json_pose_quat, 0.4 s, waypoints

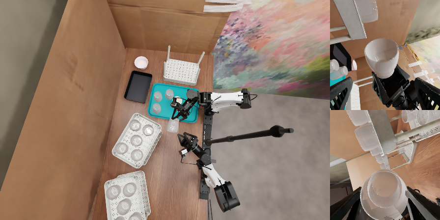R 273 -99 306, 57 80 -17, -36 7 -93, 59. L 218 -10 288, 77 -58 26, -32 -1 95, 90. Camera 314 125 1310, 3 -27 -96, -99 -11 0
{"right": {"position": [0.273, -0.099, 0.306], "rotation": [0.640, -0.676, 0.354, -0.089], "gripper": 0.059}, "left": {"position": [0.218, -0.010, 0.288], "rotation": [0.671, 0.569, 0.216, 0.424], "gripper": 0.090}}

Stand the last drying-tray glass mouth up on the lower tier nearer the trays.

{"right": {"position": [0.271, -0.098, 0.312], "rotation": [0.645, -0.675, 0.346, -0.091], "gripper": 0.041}, "left": {"position": [0.278, -0.051, 0.309], "rotation": [0.685, 0.563, 0.213, 0.411]}}
